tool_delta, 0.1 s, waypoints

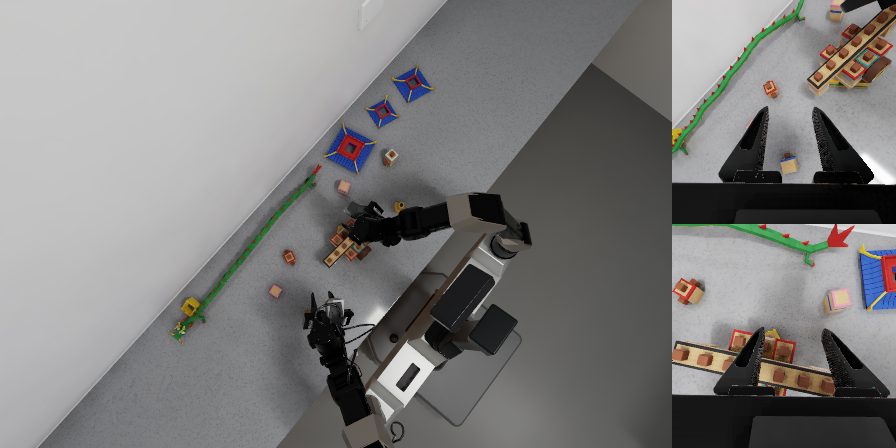R 39 1157 220, -58 72 39, 57 1 82, 60. L -43 1090 -13, -23 56 80, 96 29 7, 45. Camera 1303, 0 99 17, 100 0 0

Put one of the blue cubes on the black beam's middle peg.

R509578572507508492495 L500500500500500500500
